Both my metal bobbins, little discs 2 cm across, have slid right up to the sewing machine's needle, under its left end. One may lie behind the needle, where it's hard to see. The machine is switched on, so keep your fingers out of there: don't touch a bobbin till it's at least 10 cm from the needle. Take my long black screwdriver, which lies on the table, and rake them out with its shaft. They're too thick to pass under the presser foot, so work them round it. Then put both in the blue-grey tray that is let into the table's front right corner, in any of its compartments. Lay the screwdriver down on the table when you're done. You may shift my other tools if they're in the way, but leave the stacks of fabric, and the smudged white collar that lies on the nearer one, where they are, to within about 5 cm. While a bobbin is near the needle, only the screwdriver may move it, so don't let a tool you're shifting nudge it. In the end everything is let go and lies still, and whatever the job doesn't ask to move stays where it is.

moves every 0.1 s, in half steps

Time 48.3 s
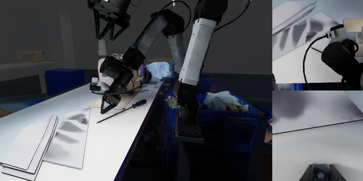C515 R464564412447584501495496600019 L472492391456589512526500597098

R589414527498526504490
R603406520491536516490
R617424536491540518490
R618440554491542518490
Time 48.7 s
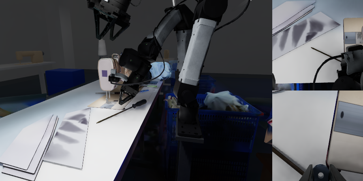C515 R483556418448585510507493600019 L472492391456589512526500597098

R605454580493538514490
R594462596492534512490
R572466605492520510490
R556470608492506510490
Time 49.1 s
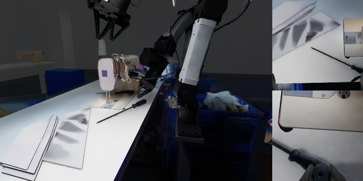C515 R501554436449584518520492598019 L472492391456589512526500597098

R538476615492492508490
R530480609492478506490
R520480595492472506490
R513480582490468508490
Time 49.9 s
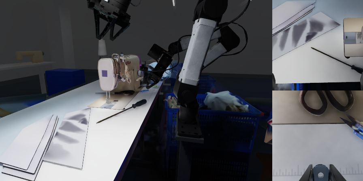C515 R514554476449585514525499597019 L472492391456589512526500597098

R485464571505466524490
R481460583509466526490
R482458609513468528490
R479446637519470531490
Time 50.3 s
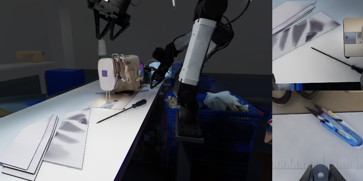C515 R521557491451586509526505597019 L472492391456589512526500597098

R482440663523476531490
R489442675527478527490
R497450678525482523490
R503454678523486519490
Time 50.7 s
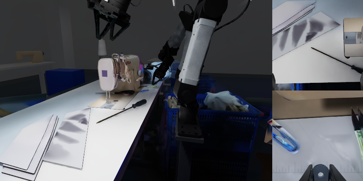C515 R525557515448585507526508596019 L472492391456589512526500597098

R507460676519488517490
R511464672517490515490
R512470664515492513490
R512474656513494514490
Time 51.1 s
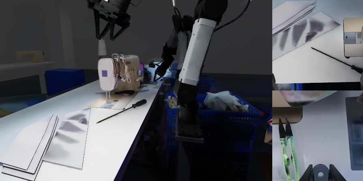C515 R531557543447584510526505596019 L472492391456589512526500597098

R501490628515496513490
R492506602517496513490
R480518561515496513490
R476520547515496513490
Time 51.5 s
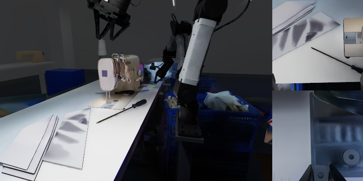C515 R533564553446584510527506596019 L472492391456589512526500597098

R475506539517496513490
R475500531514496511490
R479500519508496510490
R480504513504498510490
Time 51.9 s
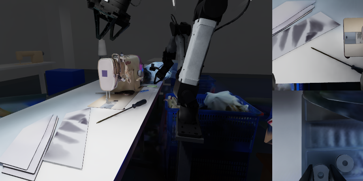C515 R532565556445582513526503596019 L472492391456589512526500597098

R482504511504498508490
R484504511502498508490
R484504509502498506490
R486504509
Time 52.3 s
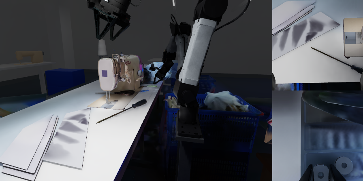C515 R532565556444582513526503596019 L472492391456589512526500597098

R486504509
R488504508
R490502506
R492492508
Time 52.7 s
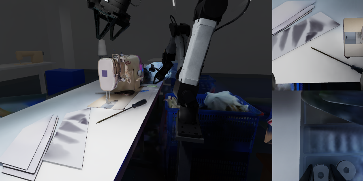C515 R531567557442581512525503597019 L472492391456589512526500597098

R496490506
R496490506
R496492506
R496492506
R496492506
R496492506
R498492506
R498492506
R498492506
R498492506
R498492506
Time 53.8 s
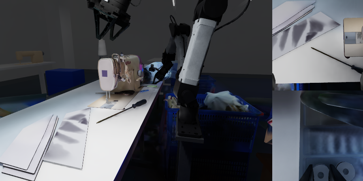C515 R530566557442581513525503597019 L472492391456589512526500597098

R500494504
R500496502
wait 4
R500496500500500502514
R500496500500500500510
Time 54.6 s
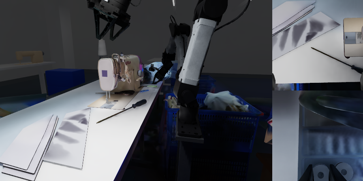C515 R530566557442581513525503597025 L472492391456589512526500597098

R500498500500500500508
hold
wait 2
R504482488496500500500
R507466478492498500500
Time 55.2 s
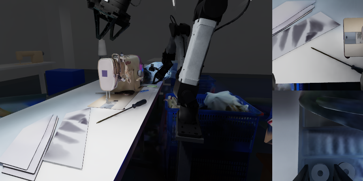C515 R530565557442581512525503597029 L472492391456589512526500597098

R515432469490498500500
R521404465490496500500
R531394471494498500500
R535398475
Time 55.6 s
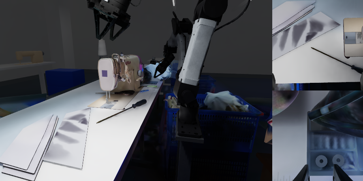C515 R533551556442580513525503597029 L472492391456589512526500597098

R531426481496498500500
R523450485496498500500
R514476487496498500500
R508488494498500500500
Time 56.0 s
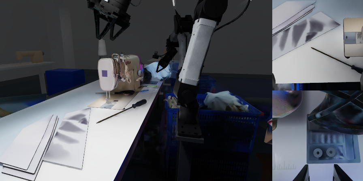C515 R536543557442580514525502597029 L472492391456589512526500597098

R504494494
R504496496
R504496496
R504496496
R504496496
R504494496
R502496496
R502496496
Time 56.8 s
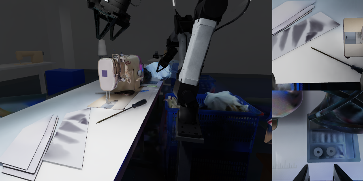C515 R537542557442580514526502597029 L472492391456589512526500597098

R500496496
hold
hold
hold
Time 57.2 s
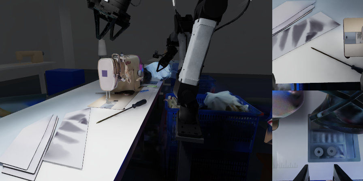C515 R537542556442580514526502597029 L472492391456589512526500597098

hold
hold
hold
hold
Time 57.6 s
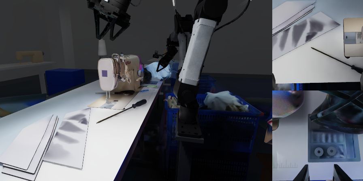C515 R537542556442580513526502597029 L472492391456589512526500597098

hold
hold
hold
hold
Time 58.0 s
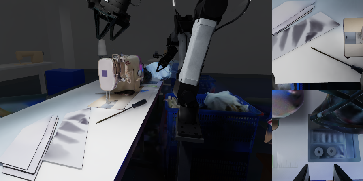C515 R537542556442580513526502597029 L472492391456589512526500597098

hold
hold
hold
hold
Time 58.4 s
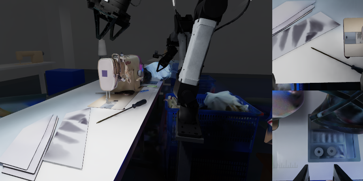C515 R537542556442580513526502597029 L472492391456589512526500597098

done
